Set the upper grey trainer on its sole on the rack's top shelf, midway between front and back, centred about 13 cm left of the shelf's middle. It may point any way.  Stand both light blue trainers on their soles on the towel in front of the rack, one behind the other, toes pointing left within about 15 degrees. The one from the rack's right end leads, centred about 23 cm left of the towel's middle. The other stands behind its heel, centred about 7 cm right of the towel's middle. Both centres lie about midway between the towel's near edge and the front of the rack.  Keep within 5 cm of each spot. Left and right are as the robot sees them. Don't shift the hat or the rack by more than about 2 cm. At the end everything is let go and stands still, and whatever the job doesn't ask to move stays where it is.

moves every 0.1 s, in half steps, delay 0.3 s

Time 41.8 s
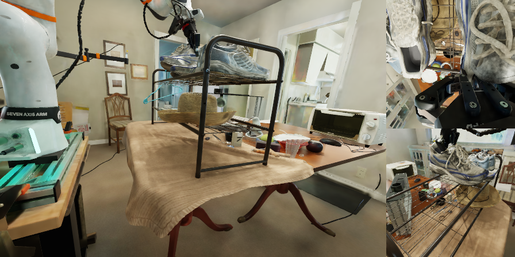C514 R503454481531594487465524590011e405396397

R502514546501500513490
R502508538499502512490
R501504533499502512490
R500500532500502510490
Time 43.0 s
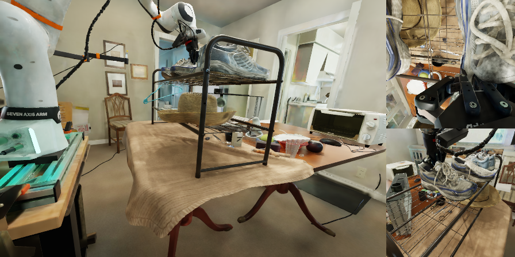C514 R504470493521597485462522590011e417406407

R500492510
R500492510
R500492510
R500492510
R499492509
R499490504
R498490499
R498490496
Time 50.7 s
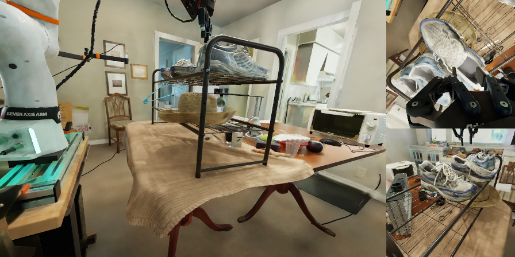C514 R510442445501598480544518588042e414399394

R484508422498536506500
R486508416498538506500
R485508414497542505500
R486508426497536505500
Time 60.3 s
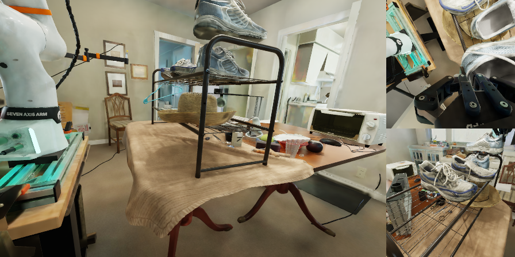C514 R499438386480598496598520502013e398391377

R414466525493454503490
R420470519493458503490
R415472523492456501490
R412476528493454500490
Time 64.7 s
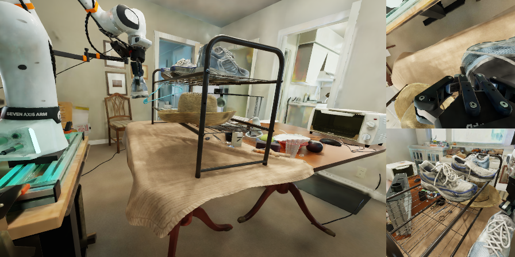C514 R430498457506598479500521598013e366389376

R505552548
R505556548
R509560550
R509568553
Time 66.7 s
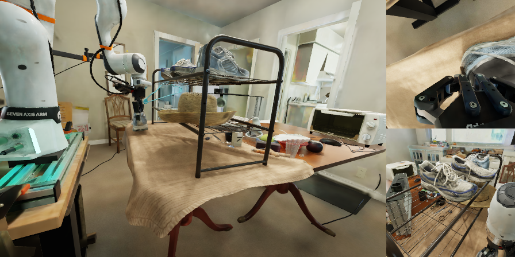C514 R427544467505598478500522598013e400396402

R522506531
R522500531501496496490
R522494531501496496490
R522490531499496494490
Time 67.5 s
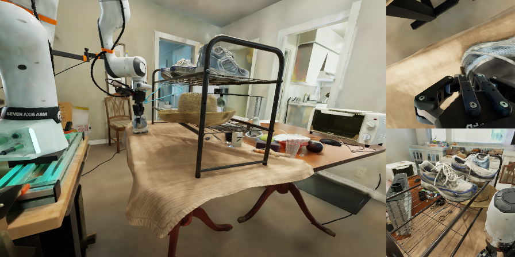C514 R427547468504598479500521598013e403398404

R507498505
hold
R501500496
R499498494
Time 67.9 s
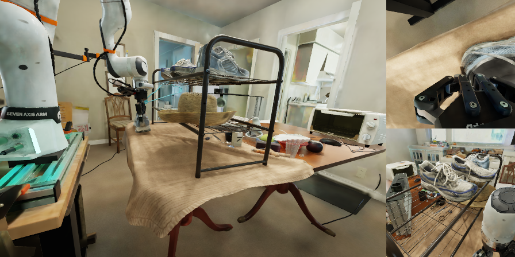C514 R430546471507598479499521598013e403398405

R498498496
R500498497
hold
hold
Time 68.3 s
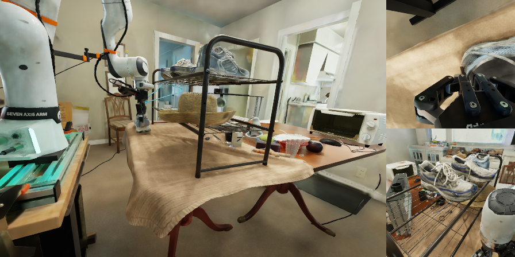C514 R430546471507597478498522598013e404399405

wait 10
R500504497
R500510497
R498512499
R500510500502500501529
R500510503502498501529
R501508506502498501529
R499508504502498501519
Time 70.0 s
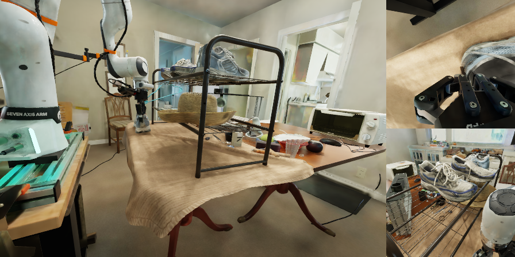C514 R430547471507597478499522597013e404399405

R499510504502498501509
R499510504
R499510504
R499510504
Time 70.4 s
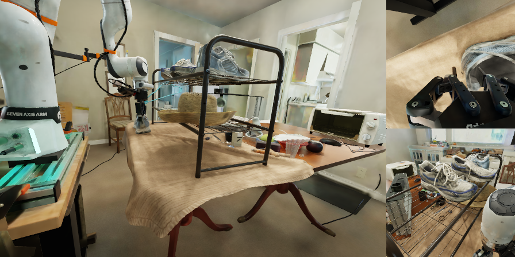C514 R430547470507597478499523597042e404399405

R498510503
R499508502
R499506502
hold
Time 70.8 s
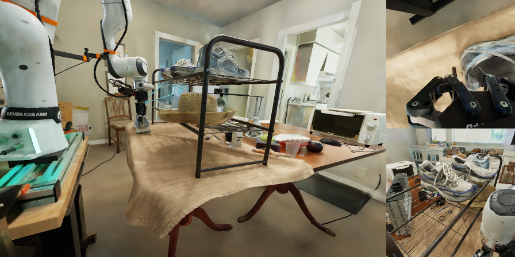C514 R430547471507597478498522598042e404399405

hold
hold
hold
hold
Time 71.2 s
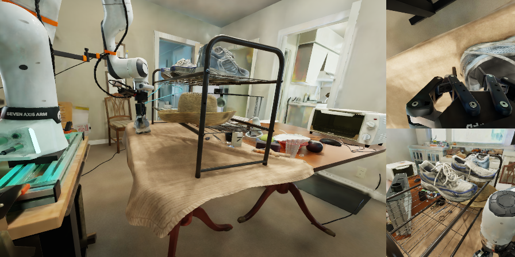C514 R430548471506597478498522598042e405399406

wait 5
R495460507
R494422515
R495384511500504500500
R496356499
R507342466498512496500
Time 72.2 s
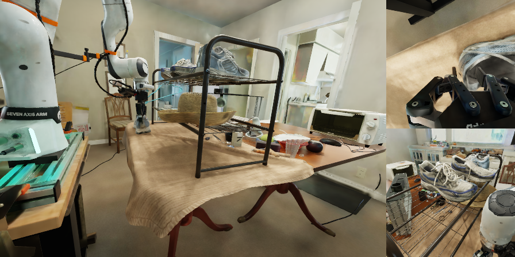C514 R430547472506598479498521598042e404399405

R517338434498520496500
R525342410497524498500
R527346396497526498500
R527352389497528498500
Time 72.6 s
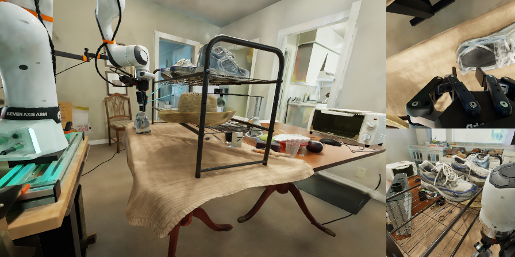C514 R430532475506598480500520598042e396395400

R524356390500528497500
R520360392500528497500
R519362393500528500500
R517362397500530500500
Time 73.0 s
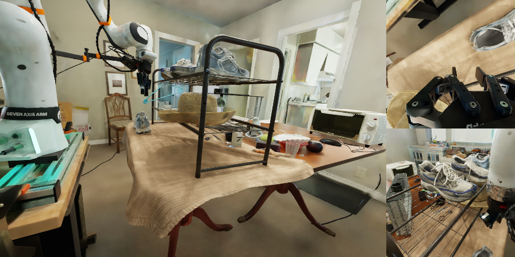C514 R437506464505597478514521597042e379389386

R518360402502530501500
R526362408502530501500
R532366410502530501500
R546376410500532503500
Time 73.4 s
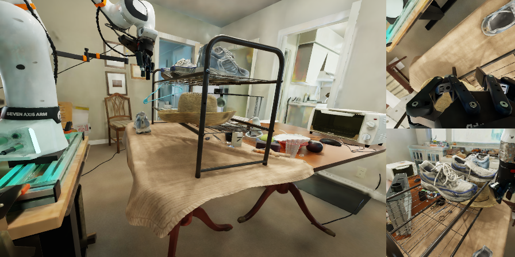C514 R442485450505597477528521594042e366389376

R558384411500532503500
R565406421499528502500
R568426431498524503500
R564442440496522502500
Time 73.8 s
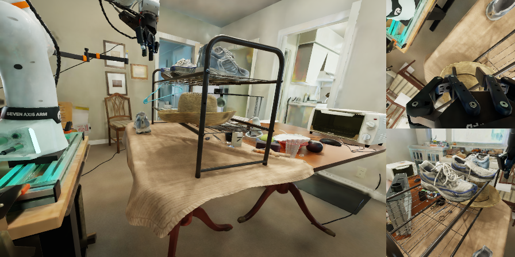C514 R449465437503597478543519588042e360391371

R550462457495516504500
R555470460495516504500
R562472461497518505500
R573470456497520505500
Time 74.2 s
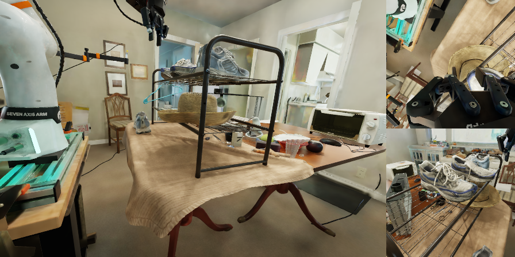C514 R459453426501598479554517582042e361390372

R561476462497518505500
R567482464497518505500
R571486465497518505500
R581486462495520504500
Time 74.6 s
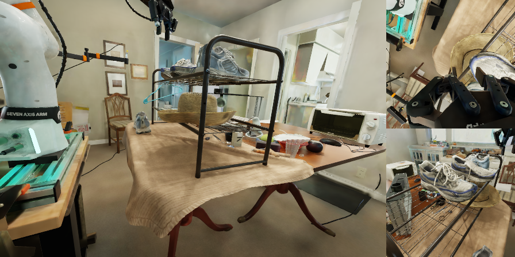C514 R468449421500598479560517578042e366389374

R566490469497518505500
R571494472498518503500
R574496471498518503500
R581498469498520503500
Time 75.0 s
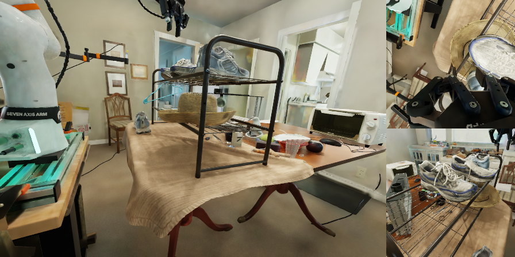C514 R479448415499598479566517573042e374389376

R570498474498518503500
R565500477498516503500
R557498482498514503500
R549496483498514503500
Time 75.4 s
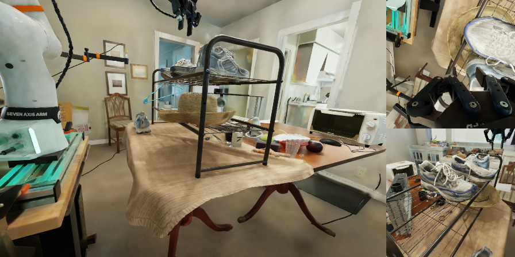C514 R489447411498598479570517569042e381388378

R540496484498512503500
R532496486498512503500
R524496487498510503500
R520496489498510503500
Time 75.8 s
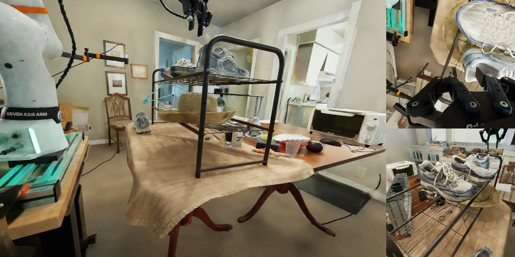C514 R499448408497598479575517565042e390389380

R517496490498508503500
R515496489498508503500
R515498489499508504500
R511498491499508504500
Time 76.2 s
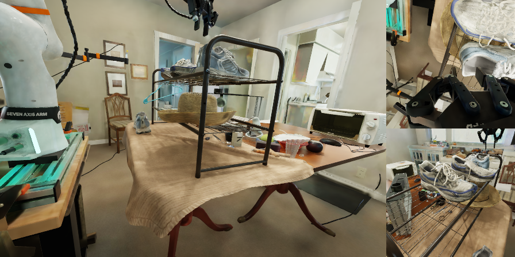C514 R504448406496598479576517562042e395390381

R506498492499508504500
R502498494499506504500
R498496496499506504500
R495496497
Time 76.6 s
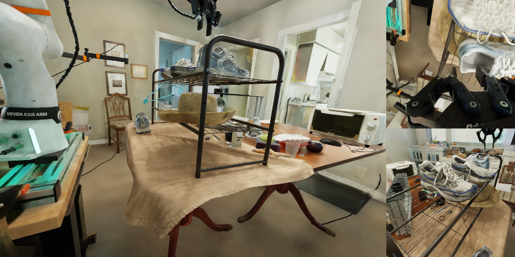C514 R506448405496598479577517561042e397391381

R495496497
R497498498
hold
hold
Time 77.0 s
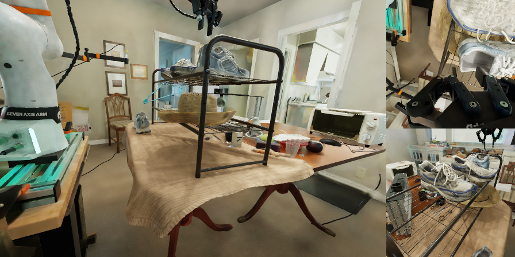C514 R507448405495597478578517560042e398391381

R498502503
R498500503
hold
hold
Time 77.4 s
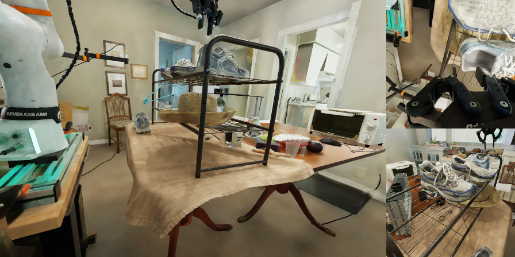C514 R507448404493597478579519559042e399391382

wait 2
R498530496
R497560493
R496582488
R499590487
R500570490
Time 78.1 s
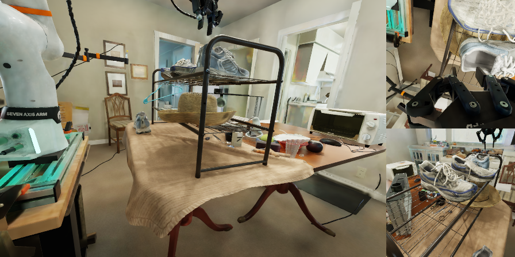C514 R507448405493597478579519559042e399391382

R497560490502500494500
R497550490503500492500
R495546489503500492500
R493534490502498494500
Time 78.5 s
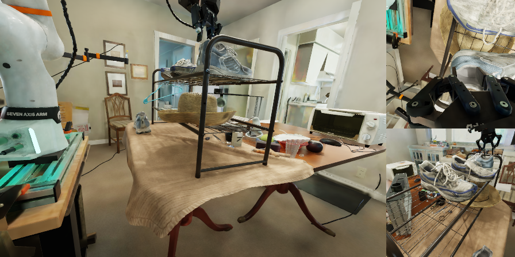C514 R506459403491597477579521558042e399391381

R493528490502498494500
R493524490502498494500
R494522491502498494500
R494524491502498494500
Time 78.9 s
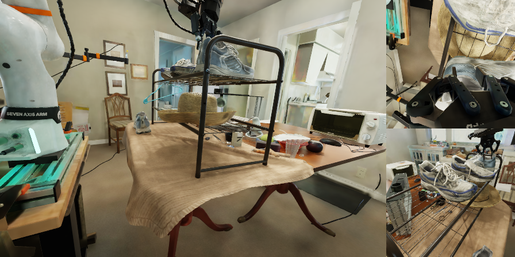C514 R507465402491597478579521558042e399391381

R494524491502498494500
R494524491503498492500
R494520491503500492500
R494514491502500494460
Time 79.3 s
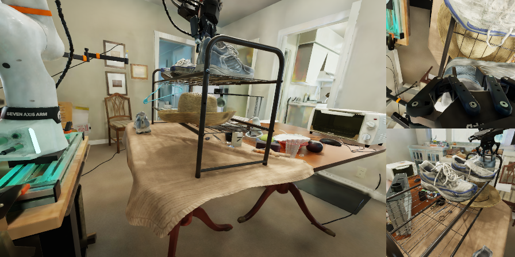C514 R506468402491597478579521558042e399391381

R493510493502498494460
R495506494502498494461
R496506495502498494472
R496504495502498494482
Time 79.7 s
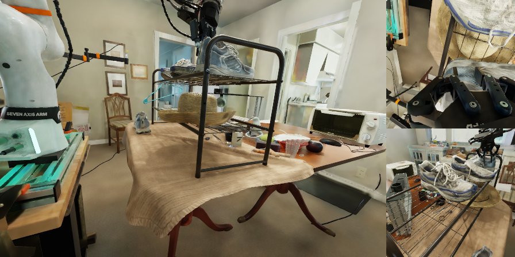C514 R506470401491597478579520558033e399391381

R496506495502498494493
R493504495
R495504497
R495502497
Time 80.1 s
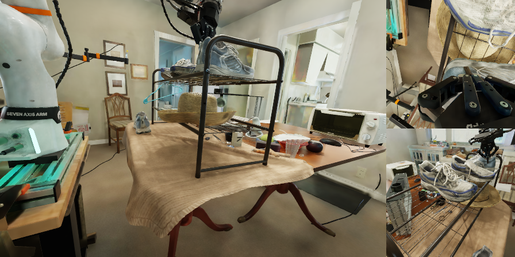C514 R506470401492597478579520558000e398391381

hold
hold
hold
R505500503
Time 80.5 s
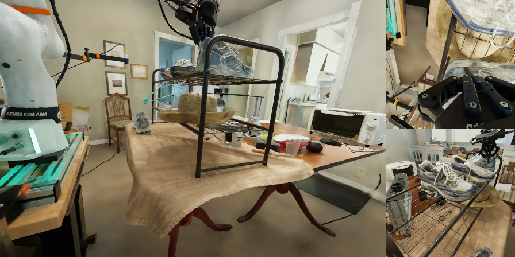C514 R505471400494597479579518558000e396390380

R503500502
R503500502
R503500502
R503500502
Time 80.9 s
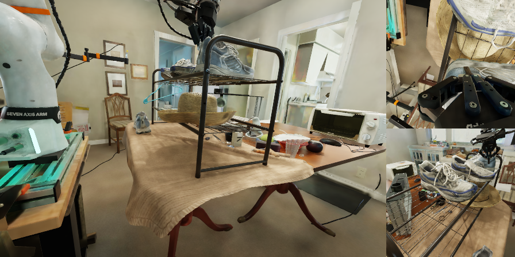C514 R505471400494597479579518559000e395390380

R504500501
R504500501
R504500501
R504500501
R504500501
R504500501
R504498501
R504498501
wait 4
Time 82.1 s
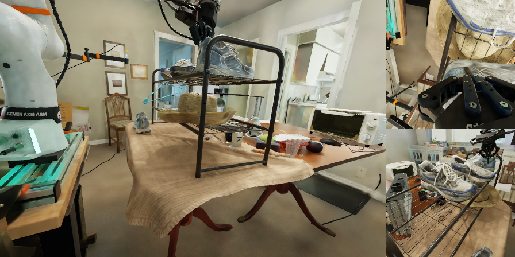C514 R505471401494598479579518559000e396390380

R501470506
R504440512
R503414517
R498400520
R496404502500502503540
R494412481499504504540
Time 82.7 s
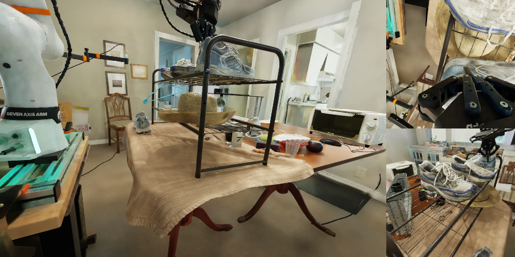C514 R507467401495598479579517559000e396391380

R494440464499504504540
R493466454499504504532
R492486453499504504523
R488494458499504504513
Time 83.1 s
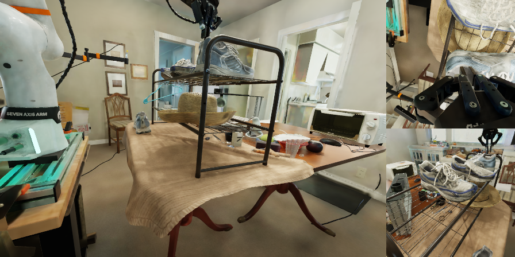C514 R507452401496598479580516558018e396391380

R485496465
R484494471
R482494473
R481494472499502504500
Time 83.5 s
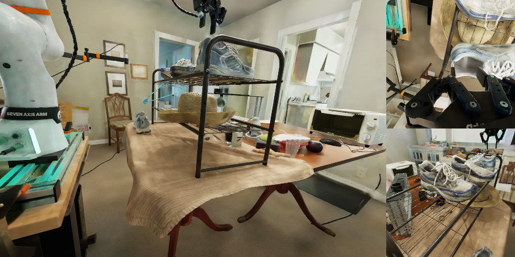C514 R508450396495598479580516557046e396391380

R479492471
R478492475
R478492482
R479492488
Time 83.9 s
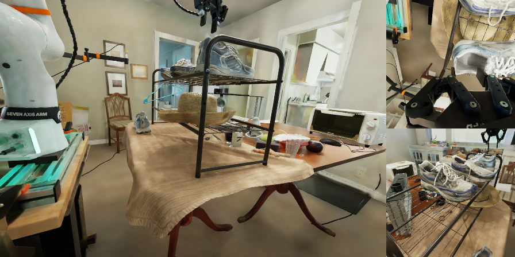C514 R509450393495598479581516557046e397391379

R480494491
R480494491
R483494493
R486498495
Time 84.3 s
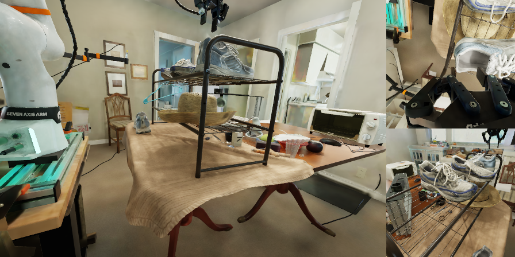C514 R508449391494598479581517556046e396390379

R491502499
R494504501
R496506502
R499504502
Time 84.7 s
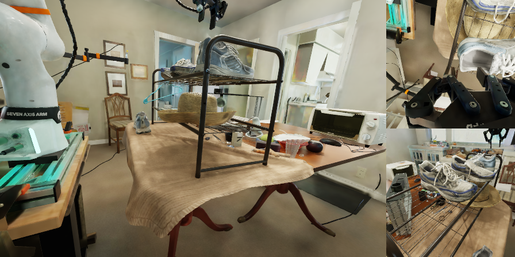C514 R507448390493598479581518556046e395390379

hold
hold
hold
hold
